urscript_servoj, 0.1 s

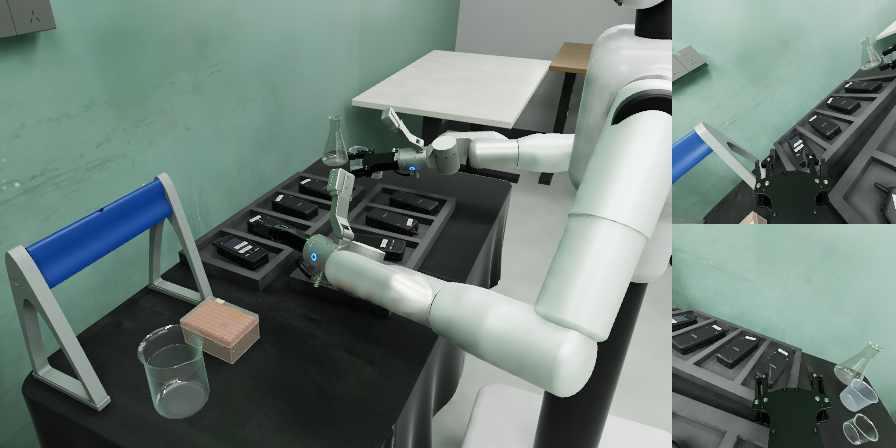R joints 16 30 -27 -83 19 9 -7, 616 -207 104, 96 20 -21, 25 -93 27, 65. L joints -13 39 30 -88 -5 -3 0, 573 213 136, 93 -35 -13, -37 -78 -50, 54. Camera 46 928 650, 41 -76 -50, -88 -47 0
servoj([0.2730, 0.5225, -0.4741, -1.4399, 0.3294, 0.1537, -0.1185]) # right
rq_move(20) # right
servoj([-0.2285, 0.6782, 0.5260, -1.5431, -0.0952, -0.0458, 0.0013]) # left
rq_move(60) # left

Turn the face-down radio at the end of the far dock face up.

servoj([0.3150, 0.4604, -0.4745, -1.4405, 0.3499, 0.2597, -0.1663]) # right
rq_move(21) # right
servoj([-0.2573, 0.7039, 0.5572, -1.5957, -0.0372, -0.0076, -0.0245]) # left
rq_move(68) # left
